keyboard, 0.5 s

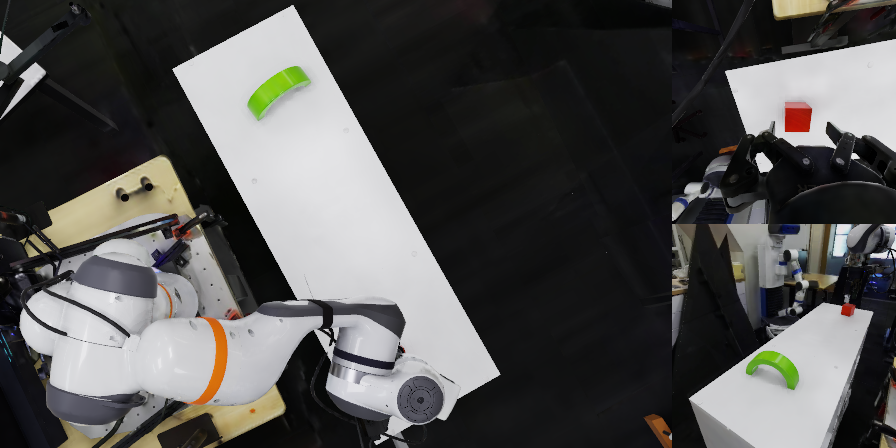R 120 1294 -176, -2 100 0, -31 -1 95, 88. Camera 1370, 0 100 8, 100 0 0

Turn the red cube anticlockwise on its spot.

> f23
